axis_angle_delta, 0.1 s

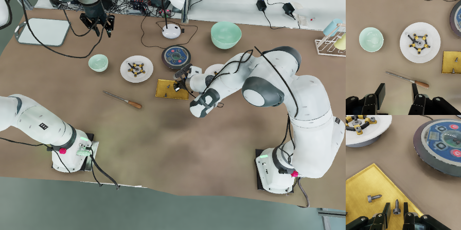R 426 12 20, 43 47 -77, 74 -67 0, 25. L 422 352 384, 0 0 -100, 2 -100 0, 46. Camera -230 -12 1044, 40 3 -92, 9 -100 1

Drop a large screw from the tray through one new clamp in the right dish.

right position: 0.0 0.2 0.1; rotation: 0.69 -0.18 0.70 0.1; gripper: 2.5
left position: 0.0 0.0 0.0; rotation: 0.88 0.48 -0.05 0.1; gripper: 4.5
